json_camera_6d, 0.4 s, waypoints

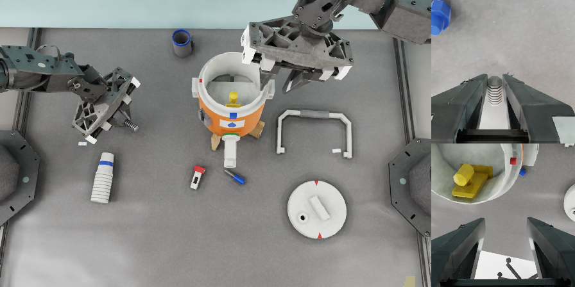R 93 -93 598, -26 43 86, 97 11 23, 33. L -197 -51 820, 20 30 93, 58 -80 13, 11. Camera 810, 0 -28 -96
{"right": {"position": [0.093, -0.093, 0.598], "rotation": [-0.003, -0.895, 0.445, 0.966, 0.113, 0.233], "gripper": 0.033}, "left": {"position": [-0.197, -0.051, 0.820], "rotation": [-0.789, -0.512, 0.339, 0.579, -0.804, 0.134], "gripper": 0.011}}

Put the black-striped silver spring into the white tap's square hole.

{"right": {"position": [0.160, -0.074, 0.579], "rotation": [-0.004, -0.942, 0.336, 0.852, 0.172, 0.494], "gripper": 0.034}, "left": {"position": [-0.167, -0.041, 0.794], "rotation": [-0.315, -0.917, 0.246, 0.930, -0.350, -0.113], "gripper": 0.000}}
